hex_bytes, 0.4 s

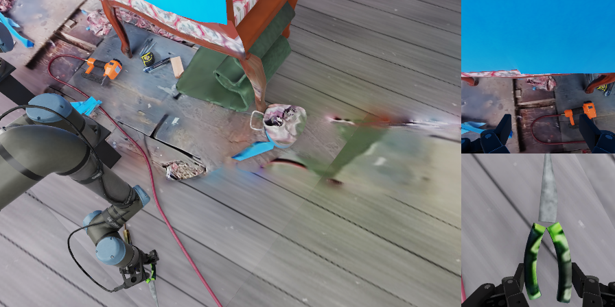R -362 1140 10, 7 99 -15, -91 0 -41, 62. L -966 539 1164, 27 89 38, 82 0 -58, 88. Camera 1188, -2 92 39, 100 3 0

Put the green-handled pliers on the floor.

7E580389F80080080016F800800800800800800000
